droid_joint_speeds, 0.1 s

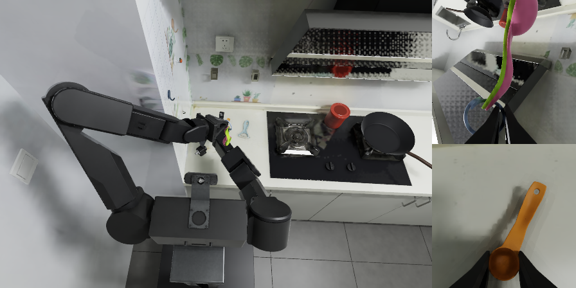R joints -46 -6 42 -33 -36 -31 32, 642 -47 35, 64 -4 -77, -7 -100 -1, 29. L joints -33 -162 53 129 -14 -10 -20, 336 -60 531, 50 -77 -39, 70 63 -34, 6. Camera -185 -45 1271, 51 1 -86, 5 -100 1

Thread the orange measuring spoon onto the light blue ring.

[0.28, 0.33, 0.21, -0.85, 0.12, 0.04, 0.47, 0.76, 0.00, 0.00, 0.00, 0.00, 0.00, 0.00, 0.00, 1.00]
